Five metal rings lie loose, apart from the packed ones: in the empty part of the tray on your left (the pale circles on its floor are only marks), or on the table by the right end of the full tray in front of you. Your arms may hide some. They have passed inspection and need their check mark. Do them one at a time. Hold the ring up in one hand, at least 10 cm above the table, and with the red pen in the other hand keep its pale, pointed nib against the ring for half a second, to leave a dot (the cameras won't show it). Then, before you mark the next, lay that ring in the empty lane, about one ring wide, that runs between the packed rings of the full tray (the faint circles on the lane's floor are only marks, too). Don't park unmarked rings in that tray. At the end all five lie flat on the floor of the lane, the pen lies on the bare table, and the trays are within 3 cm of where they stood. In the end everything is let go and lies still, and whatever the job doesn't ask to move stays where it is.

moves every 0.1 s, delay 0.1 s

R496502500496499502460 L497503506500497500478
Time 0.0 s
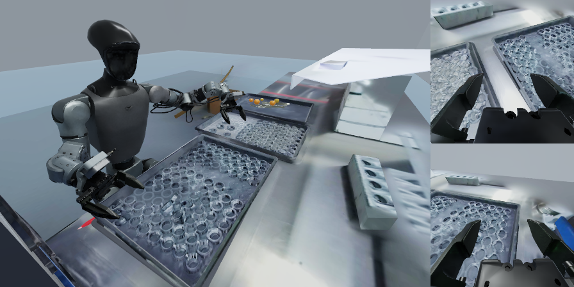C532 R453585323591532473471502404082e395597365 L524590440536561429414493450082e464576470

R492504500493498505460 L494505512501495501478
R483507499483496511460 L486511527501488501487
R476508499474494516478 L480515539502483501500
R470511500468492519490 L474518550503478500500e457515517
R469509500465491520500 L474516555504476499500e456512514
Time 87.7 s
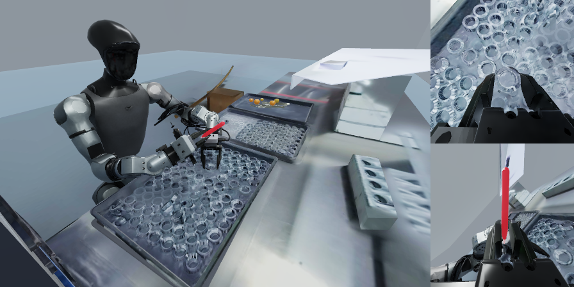C532 R495568376579473555553575460011e417590361 L495610384496578438400498504042e473585446

R500500497 L506501505501497500490
R501500497 L506501505501497500490
R501500497 L506500504501496500490
R501499497 L506500505501496500490
R500499498 L506500504501496500490
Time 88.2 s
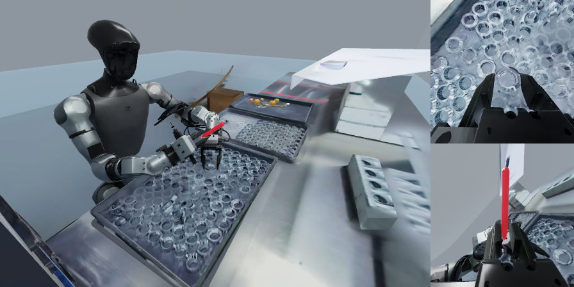C532 R495568375579473555553575460011e417590362 L495611384496579439400498504042e473584446

R500499498 L506500504500497499490
R500499498 L506500504500497499490
L506500503500497499490
L506499503501497499490
L506500504501497499490
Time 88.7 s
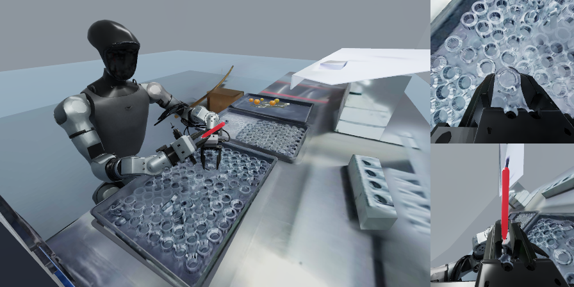C532 R496568375579473555553575460011e417590361 L495611384496579439400498504042e473585446

L506500504501497500490
L506500504500497500490
L506500504500497500490
L506500504500497499490
L506500504501496500490
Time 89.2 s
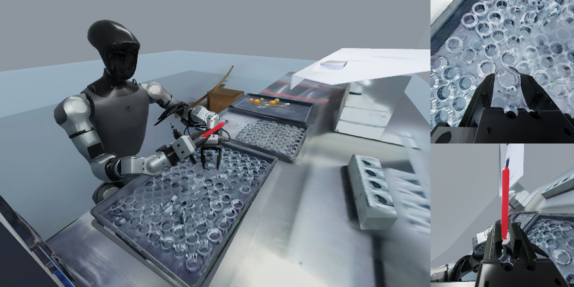C532 R495568375580473554553575460011e417590361 L495611384496579439400498504042e473584446

L506500504501496500490
L506500504501497500490
L506500504500497499490
L506500504500497499490
L506505505501497499490
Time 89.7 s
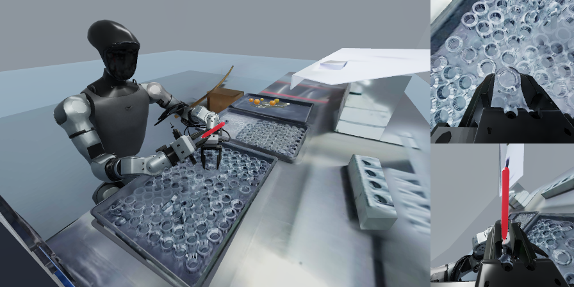C532 R495568375580473554553574459011e417590361 L495611384496579439400498504042e473585446

L507509506501497499490
L507514506501497500490
L507516505500497500490
L507514503500497499490
L507512503500497499490
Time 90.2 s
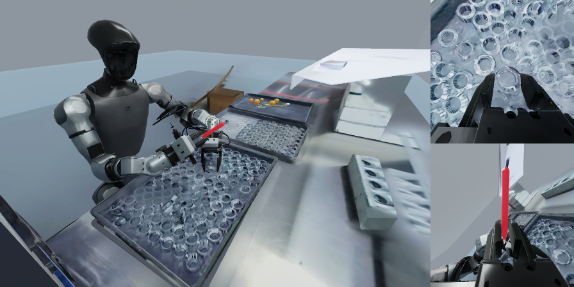C532 R495568375580473554553574459011e417590361 L495615385495579439400497504042e471586446

L506507503501497499490
L505504504501497500490
L505502504501497500490
L505501503501497500490
L505501503501497500490
L505501503500497499490
L505502504500497500490
L505501503500497500490
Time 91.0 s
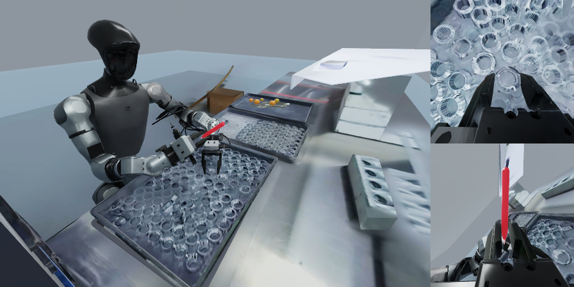C532 R495568375580473554553574459011e417590361 L495617385496579439400498504042e471587447

L505500503500497499490
L505500503501497500490
L505500503501497500490
L505501503501497500490
L505502504501497500490
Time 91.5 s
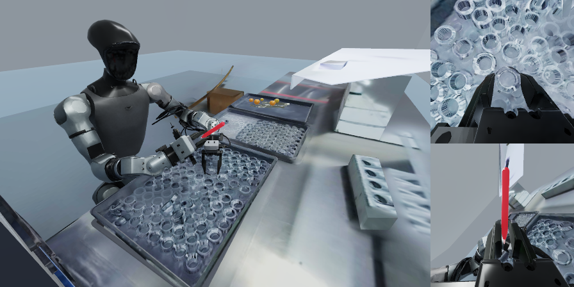C532 R495568375580473554553574459011e417590361 L495617385496579439400498504042e471587447

L505501504501497500490
L505501504501497500490
L505501503500497500514
L505501503500497499507
L505501503501497499506
L504501504501497500500
L504501504501497500500
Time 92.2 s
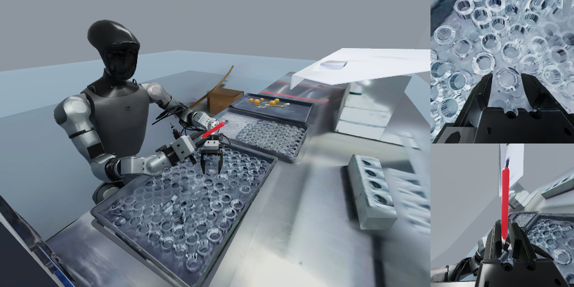C532 R495568375580473554553574459011e417590361 L495617385496579439400498504049e471587447

L504501503501497500500
L505497504501497500500
L505493504501497500500
L505483504500497500500
L504476504500497500500
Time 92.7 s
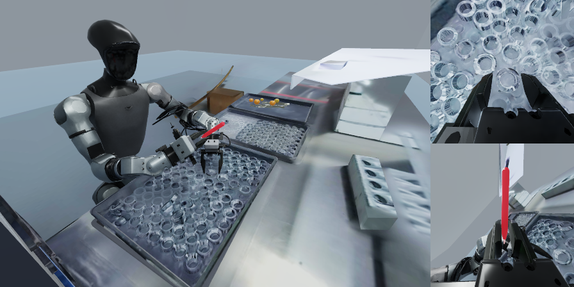C532 R495568375580473554553574459011e417590361 L496615385496579439400499504049e471586447

L509472517499491500500
L514473529497485500500
L523482550494476498500
L529489562491470497500
L536490570490466495500
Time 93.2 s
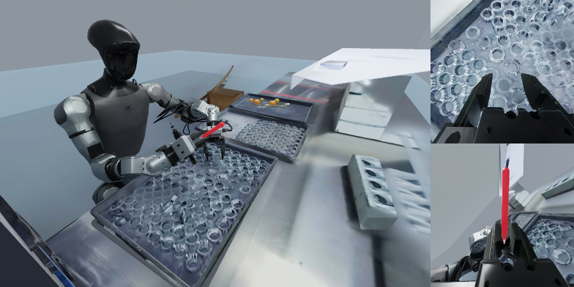C532 R495568375580473554553574459011e417590361 L500607396507577437401499487049e470585453

L540486571489465493500
L540488573489465493500
L539490576490465494500
L537493579492464495500
L533496582493463496500
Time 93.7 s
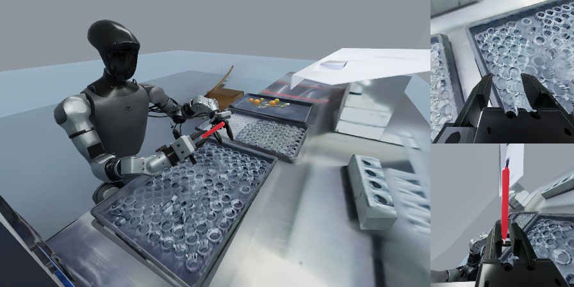C532 R495568375580473554553574459011e417590361 L514604424542565437418499443049e457590464

L525500584494461497500
L519504587496460499500
L510507589498458502500
L503510590500458504500
L495513590500457506500
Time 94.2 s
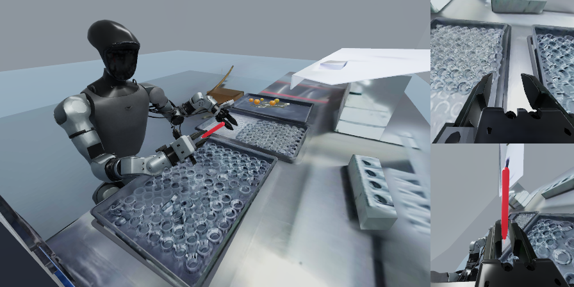C532 R495568375580473554553574459011e417590361 L524604460574559468464495407049e453592464

L490514589501456507500
L487515589501456508500
L484517588501456509500
L483516588501457510500
L481516587501457510500
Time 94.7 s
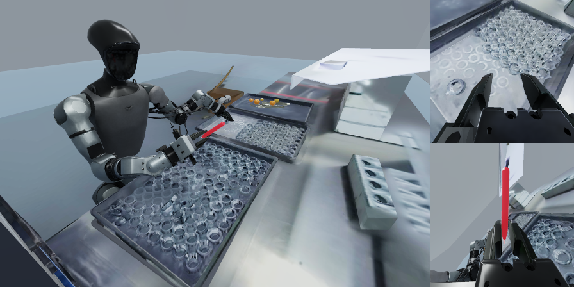C532 R495568375580473554553574459011e417590361 L523608491576564511519493402049e456590463

L482516578501462509500
L481521567500467509500
L485520544502479507500
L488521524502489505500
L491515511502496504500
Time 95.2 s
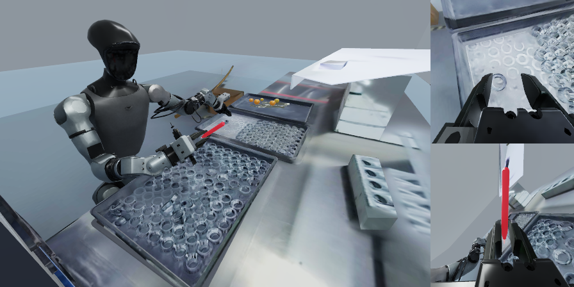C532 R495568375580473554553574459011e417590361 L520614517559569542561496421049e465581465

L493507507502498503500
L493502506502499503500
L494499506502499503500
L494500505502499503500
L494500505502499503500
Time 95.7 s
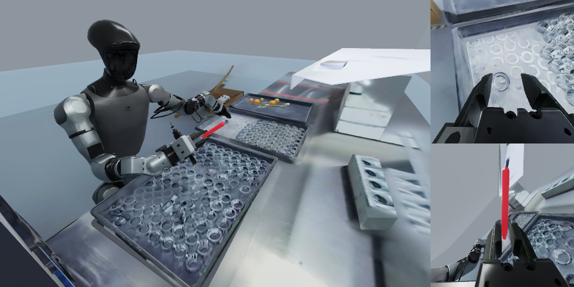C532 R495568375580473554553574459011e417590361 L520617518557570543563496422049e465582465

L494500506502499503500
L494500505501499503500
L494500505501499503500
L494499506502499502500
L494498506502499502500
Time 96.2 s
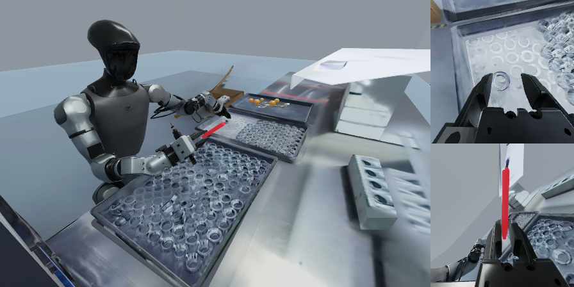C532 R495568375580473554553574459011e417590361 L520617518557570543563496422049e465582465

L494499506502499503500
L494500505502499503500
L494500505502499503500
L494499506502499503500
L494500505502499503500
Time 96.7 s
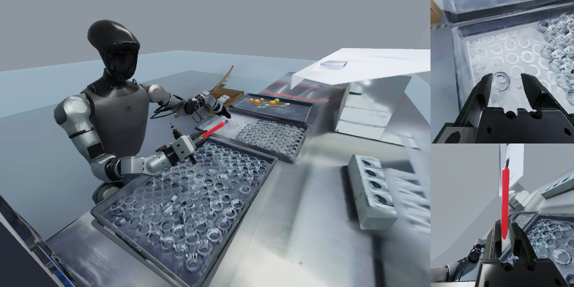C532 R495568375580473554553574459011e417590361 L520617518557570543563497422049e465582465

L494500505501499503500
L494499506502499502500
L494500505502499503500
L495499505502499502500
L495500505501499503500
L494500505501499503500
L493504505501499503511
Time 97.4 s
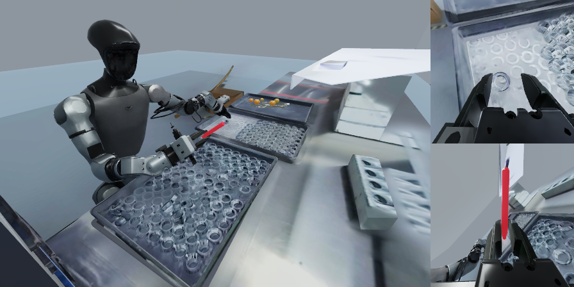C532 R495568375580473554553574459011e417590361 L520617518557570543563497422049e465582465

L493505507502499502511
L492514508502499502507
L491522508502499503500
L493522507501499503500
L494518505
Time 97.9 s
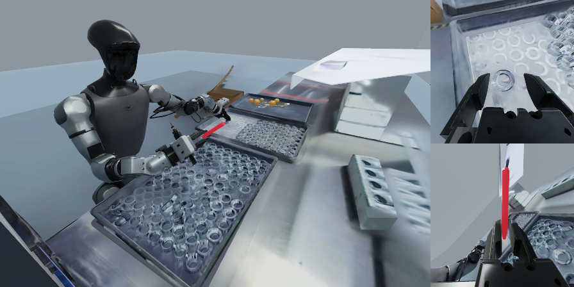C532 R495568375580473554553574459011e417590361 L519622519556570544563498423059e464582465

L494513505
L495507506
L495505505
L495501506
L494500505
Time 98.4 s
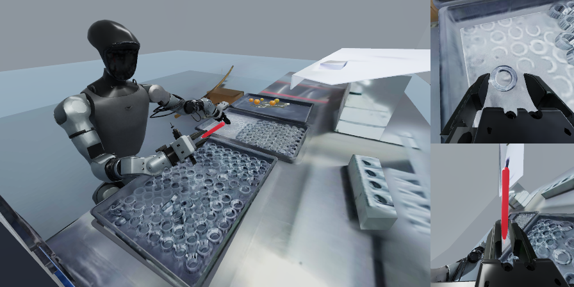C532 R495568375580473554553574459011e417590361 L519627519556570544563498423059e464581466

L494500505
L494500505
L494501505
L494501505
L494501505
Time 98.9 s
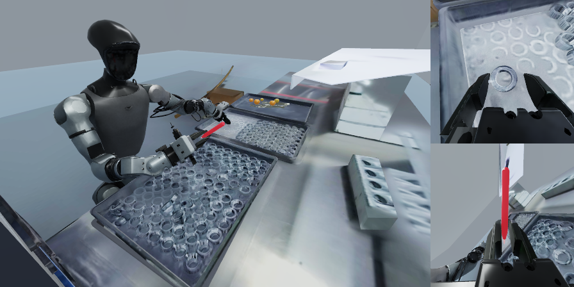C532 R495568375580473554553574459011e417590361 L519627519557570544563498423059e464581466

L494500505
L493500505
L493501505
L494500505
L494501504
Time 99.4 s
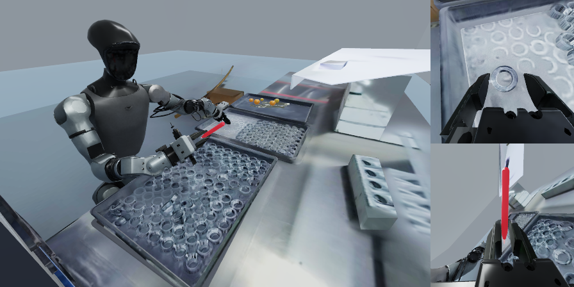C532 R495568375580473554553574459011e417590361 L519627519556570544563498423059e464581466

L494500504
L494500504501500502460
L494501504501500502460
L494501504501500502460
L494501504501499502460
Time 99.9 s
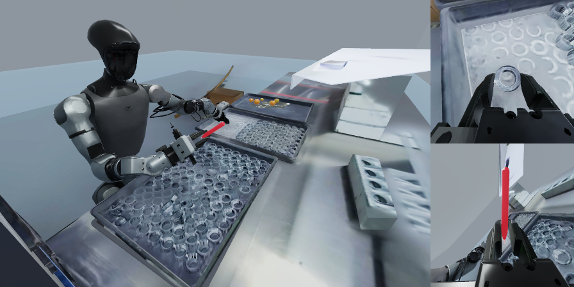C532 R495568375580473554553574459011e417590361 L518627519556570544563498423042e464581466

L494501504501499502460
L494501505501499503460
L495501504
L495501504
L494501504
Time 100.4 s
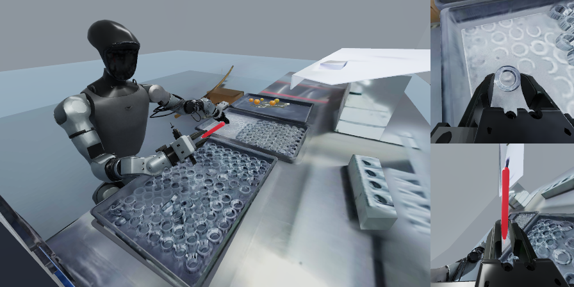C532 R495568375580473554553574459011e417590361 L519626519556570544563498423042e464581466

L494501504
L494496504
L494490504
L494474498501503501490
L494463492501506499490
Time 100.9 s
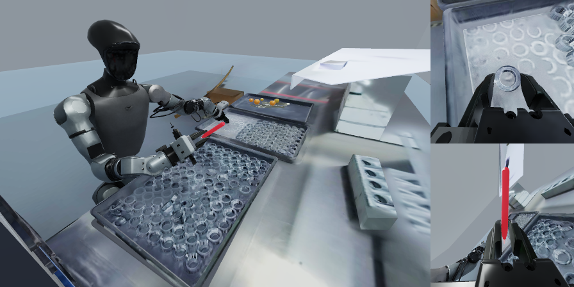C532 R495568375580473554553574459011e417590361 L518625519556570544564497423042e463583465

L490462468502517494490
L486468448503526491490
L485473430502533488490
L491466427502535484490
L491470423501537484490
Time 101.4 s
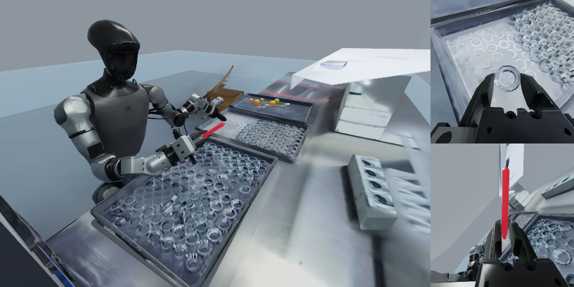C532 R495568375580473554553574459011e417590361 L513613500575562523536491407042e451595460

L490470424502537484490
L488473424502536484490
L488474424502536484490
L486477424501536485490
L486477425501536485490
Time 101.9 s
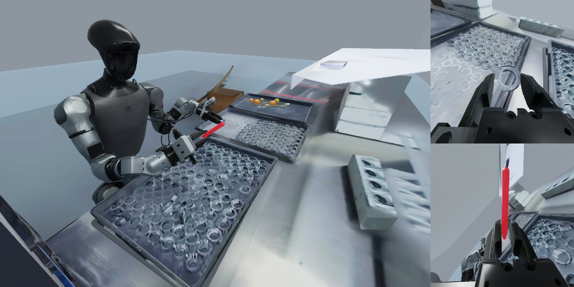C532 R495568375580473554553574459011e417590361 L509602466588541476479488403042e437601455

L484479425501536486490
L484481424501536486490
L483482424501536486490
L482483424501536487490
L481483424501536487490
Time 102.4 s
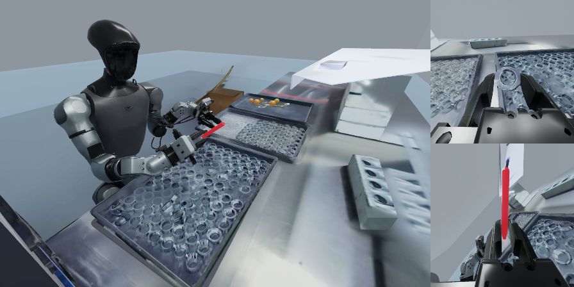C532 R495568375580473554553574459011e417590361 L503592433570521432430500428042e433602451

L481484424501536487490
L482485425501536487490
L483488426502536488490
L484492433503532490490
L485495440503529491490
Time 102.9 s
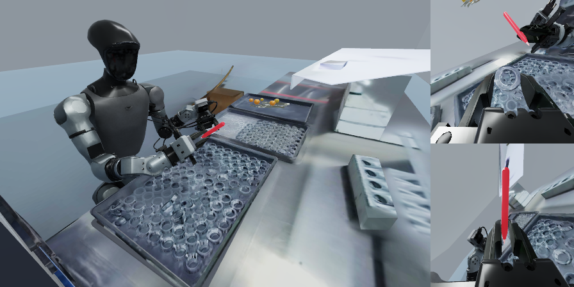C532 R495568375580473554553574459011e417590361 L496581399527507404405521475042e444602447

L490501461503519495490
L494505477503511498490
L498508492502504501490
L500506498
L501505501e500499506
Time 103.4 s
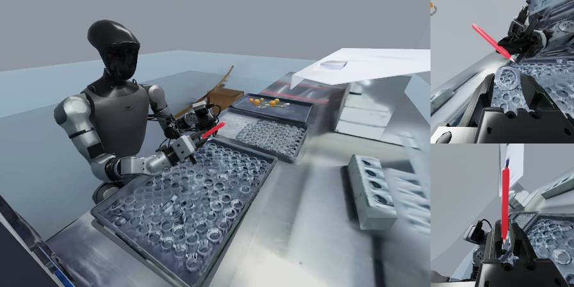C532 R495568375580473554553574459011e417590361 L492579385504507400405530499042e453600443

L501504501
L501504501
L501504501501499503490
L501504501501499503490
L501504501
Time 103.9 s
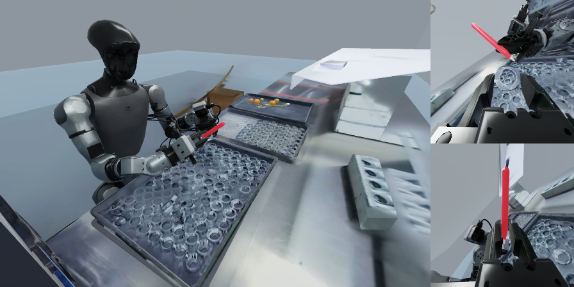C532 R495568375580473554553574459011e417590361 L492579385504508400405530499042e453600444

L501504501
L501504501
L501504501
L501504501
L501504502
L501503501
L501502501
hold
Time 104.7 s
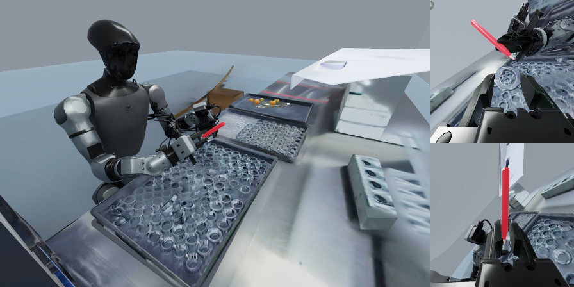C532 R495568375580473554553574459011e417590361 L492580385504509400404529499042e453600444

hold
L500499498
L500497496
L499494493
L498493492
L498495492
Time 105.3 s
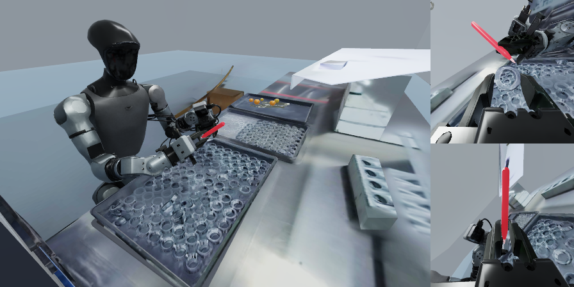C532 R495568375580473554553574459011e417590361 L492578383504508400404528499042e454600443

L499496493
L499497494
L499497495
L498498497
L499498498
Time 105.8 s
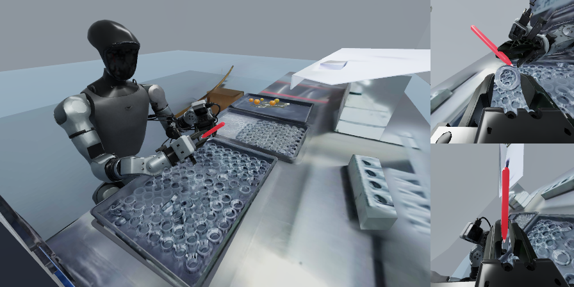C532 R496568374580473554553574459011e417590361 L491577381505509401404527498042e455599442

R500501502 L499498498
R500501502 L499499498
L499499498
L499498499
L499498499
L499498499
L499498499
L499498499
L499498499
L499499499
L499499499
hold
